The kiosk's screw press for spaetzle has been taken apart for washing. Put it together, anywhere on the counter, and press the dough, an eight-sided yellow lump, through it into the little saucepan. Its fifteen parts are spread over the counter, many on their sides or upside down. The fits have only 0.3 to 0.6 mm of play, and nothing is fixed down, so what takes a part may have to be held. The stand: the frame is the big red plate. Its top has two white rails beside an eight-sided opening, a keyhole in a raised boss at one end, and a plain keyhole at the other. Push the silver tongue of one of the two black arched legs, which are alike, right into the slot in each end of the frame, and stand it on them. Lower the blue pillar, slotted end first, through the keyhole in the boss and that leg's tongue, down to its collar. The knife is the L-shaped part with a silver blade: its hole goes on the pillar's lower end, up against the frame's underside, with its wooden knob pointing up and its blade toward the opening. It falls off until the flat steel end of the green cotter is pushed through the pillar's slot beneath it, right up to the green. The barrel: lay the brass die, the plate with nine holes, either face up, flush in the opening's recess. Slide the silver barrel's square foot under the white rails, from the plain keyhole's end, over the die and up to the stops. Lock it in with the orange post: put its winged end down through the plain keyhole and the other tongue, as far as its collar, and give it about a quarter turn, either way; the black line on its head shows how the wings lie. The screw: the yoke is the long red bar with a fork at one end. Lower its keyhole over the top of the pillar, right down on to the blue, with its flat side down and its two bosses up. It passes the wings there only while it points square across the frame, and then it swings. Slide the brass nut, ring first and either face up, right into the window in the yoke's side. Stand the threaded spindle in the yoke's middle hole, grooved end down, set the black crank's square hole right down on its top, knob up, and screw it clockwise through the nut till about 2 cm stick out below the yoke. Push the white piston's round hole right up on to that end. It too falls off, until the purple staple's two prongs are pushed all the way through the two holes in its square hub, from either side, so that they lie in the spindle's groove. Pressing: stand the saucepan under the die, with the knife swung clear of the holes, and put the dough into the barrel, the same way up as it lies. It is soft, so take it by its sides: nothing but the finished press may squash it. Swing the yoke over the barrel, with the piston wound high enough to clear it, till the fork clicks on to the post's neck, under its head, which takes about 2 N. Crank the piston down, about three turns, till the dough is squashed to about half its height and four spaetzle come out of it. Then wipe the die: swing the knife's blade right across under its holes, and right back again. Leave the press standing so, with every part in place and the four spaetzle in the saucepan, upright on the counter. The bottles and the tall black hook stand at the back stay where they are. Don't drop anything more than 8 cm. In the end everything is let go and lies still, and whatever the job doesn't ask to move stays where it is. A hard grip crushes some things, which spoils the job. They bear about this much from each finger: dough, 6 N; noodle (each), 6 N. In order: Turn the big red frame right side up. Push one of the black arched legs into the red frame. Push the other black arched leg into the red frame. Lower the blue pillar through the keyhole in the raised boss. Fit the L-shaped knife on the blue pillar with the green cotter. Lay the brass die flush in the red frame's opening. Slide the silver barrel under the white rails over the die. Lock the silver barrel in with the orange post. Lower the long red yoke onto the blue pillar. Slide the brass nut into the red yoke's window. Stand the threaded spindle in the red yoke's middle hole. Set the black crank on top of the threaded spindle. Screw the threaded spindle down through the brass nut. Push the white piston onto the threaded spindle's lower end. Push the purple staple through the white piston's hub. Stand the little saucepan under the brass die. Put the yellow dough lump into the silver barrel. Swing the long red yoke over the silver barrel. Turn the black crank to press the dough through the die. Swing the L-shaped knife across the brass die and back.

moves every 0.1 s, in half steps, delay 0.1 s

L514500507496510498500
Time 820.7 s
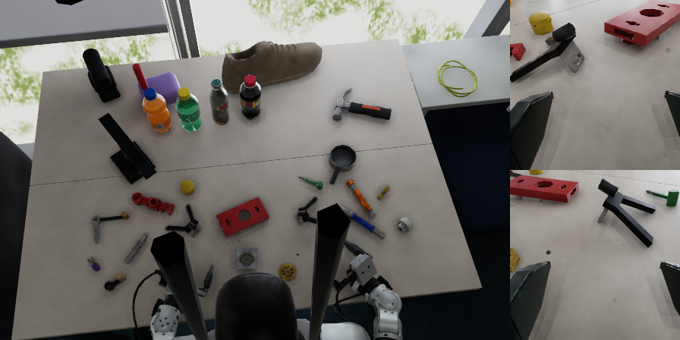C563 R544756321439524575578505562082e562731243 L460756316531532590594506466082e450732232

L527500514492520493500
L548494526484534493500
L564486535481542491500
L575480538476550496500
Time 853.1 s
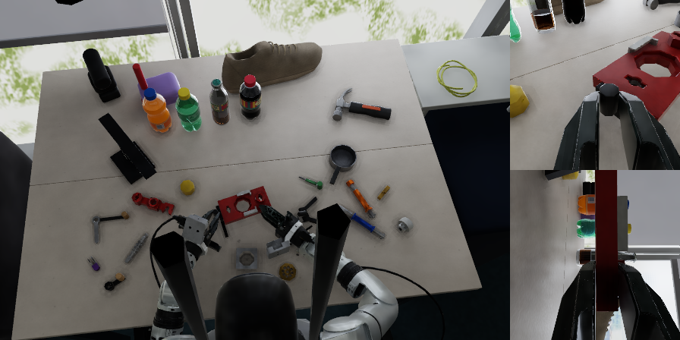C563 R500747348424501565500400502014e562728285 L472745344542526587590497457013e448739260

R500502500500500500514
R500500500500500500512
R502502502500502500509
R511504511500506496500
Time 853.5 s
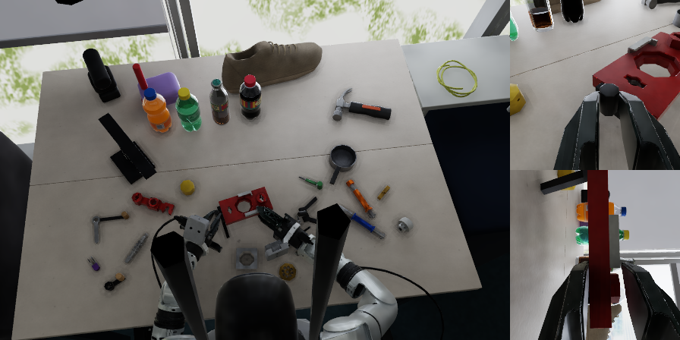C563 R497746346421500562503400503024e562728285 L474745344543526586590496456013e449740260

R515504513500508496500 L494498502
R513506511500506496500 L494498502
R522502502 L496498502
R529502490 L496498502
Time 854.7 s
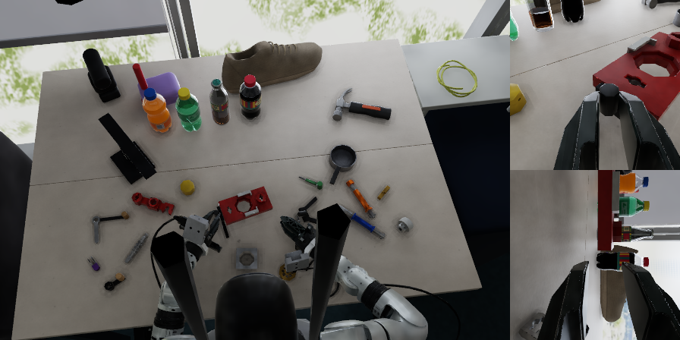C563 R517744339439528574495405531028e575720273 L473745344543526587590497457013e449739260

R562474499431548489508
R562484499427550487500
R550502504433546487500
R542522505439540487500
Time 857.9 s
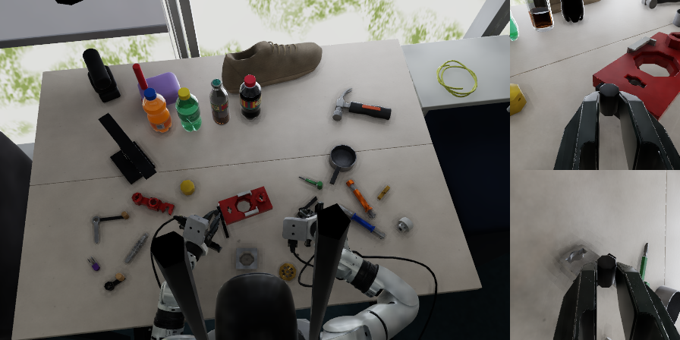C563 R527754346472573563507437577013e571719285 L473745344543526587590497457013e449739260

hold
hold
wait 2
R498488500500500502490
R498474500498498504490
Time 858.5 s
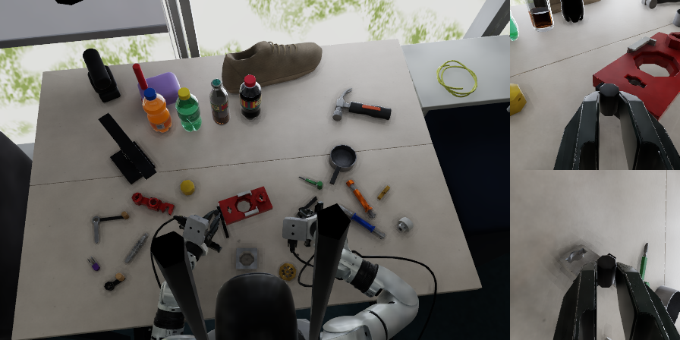C563 R527754346472573562507437577013e571719285 L473745344543526587590497457013e449739260

R495460512490498521490
R496450528483498539490
R491448543474498558490
R484446555467496568490
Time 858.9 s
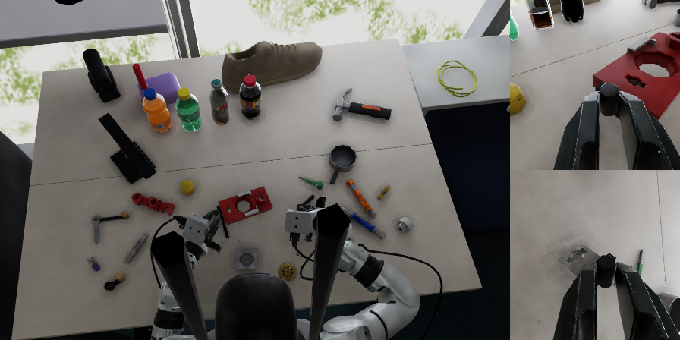C563 R526748349459573554516447583013e570718287 L473745344543526587590497457013e449739260

R480454553468498578490
R484464547470502582490
R485480537474504586490
R485482537478506587490
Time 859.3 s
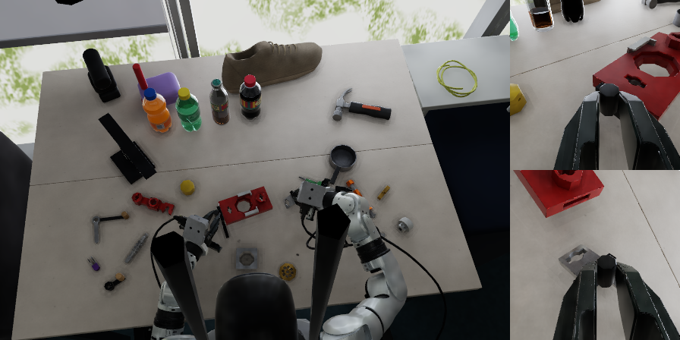C563 R521744357425553540535481592013e563720293 L473745344543526587590497457013e449739260

R484494531482506577490
R488500529487506563490
R485502517493502542490
R485502511496502524490
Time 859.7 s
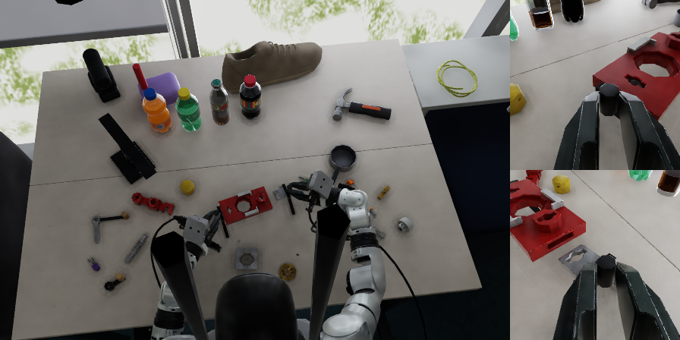C563 R517745361413530539541500591013e557723296 L473745344543526587590497457013e449739260

R492498503499502510490
R494498502
R498496500
R498496500
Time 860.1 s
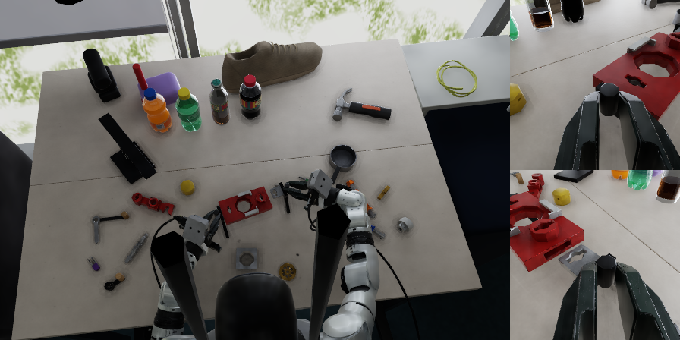C563 R516745361412528539541501591013e555723297 L473745344543526587590497457013e449739260

R498496500
hold
hold
hold
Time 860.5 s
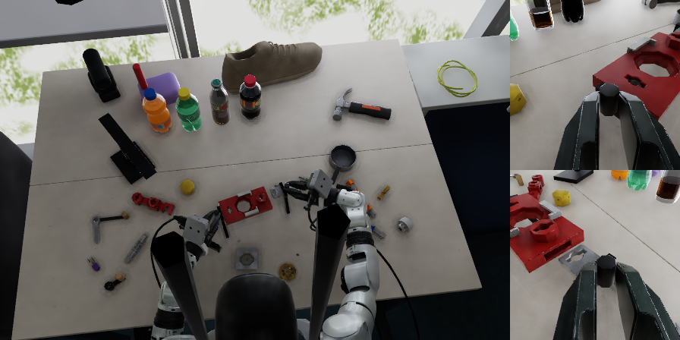C563 R516745361412527539542503591013e555723297 L473745344543526587590497457013e449739260

hold
hold
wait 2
R500500498
R502502494498502500490
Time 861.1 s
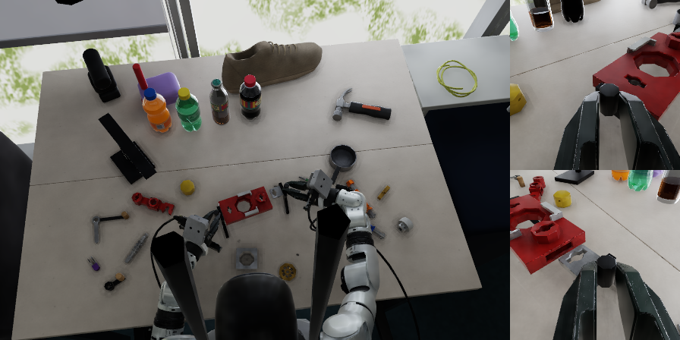C563 R516745361412527539541503591013e555723297 L473745344543526587590497457013e449739260

R501502492
R499502492
R496502496
R494502496
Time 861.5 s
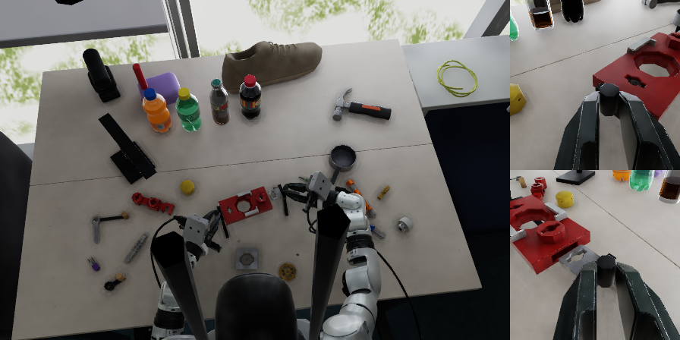C563 R515745359412527539542503591013e556724295 L473745344543526587590497457013e449739260

R492502495
R490502495
R488502495
R488502495
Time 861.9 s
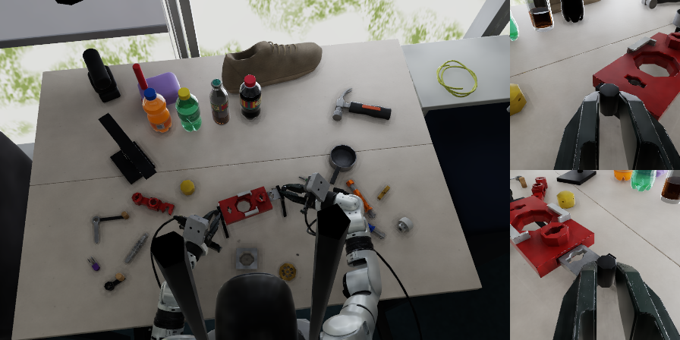C563 R514745359412527540542503591013e556725294 L473745344543526587590497457013e449739260

R490502495
R494502498
R496502498
hold
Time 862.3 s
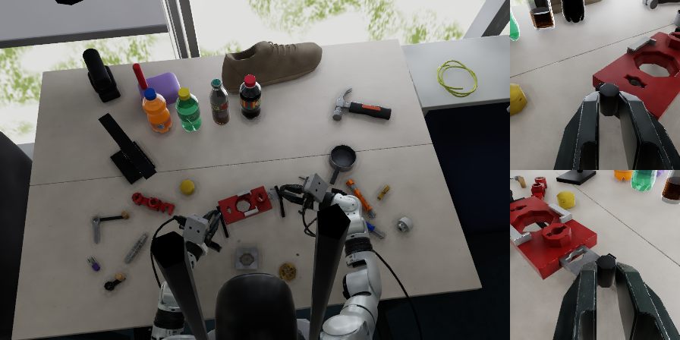C563 R513745359412527540542503590013e556726294 L473745344542526587590497457013e449739260

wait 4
R494502498
R490502495500500498490
R486502495
R484502495
R484502495
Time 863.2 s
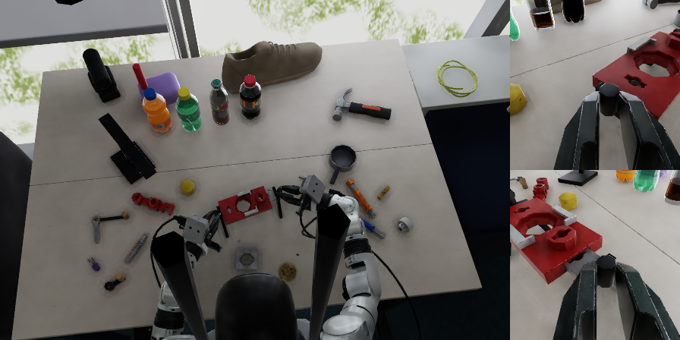C563 R510745358412527540542503590013e556727293 L473745344542526587590497457013e449739260

R484502495
R486502495
R484502495
R486502495
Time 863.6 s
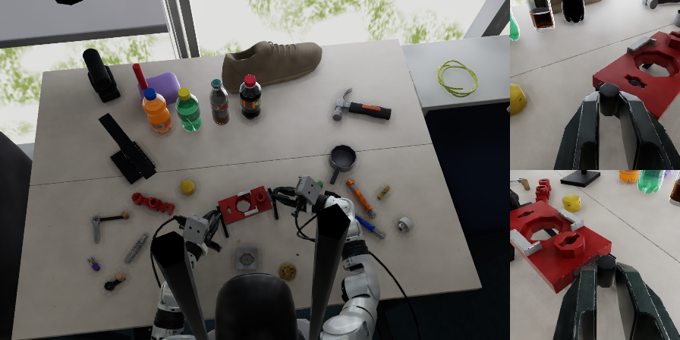C563 R508745357412527540543503590013e555727292 L473745344542526587590497457013e449739260

R486502495
R492502497
R496502498
R496502498
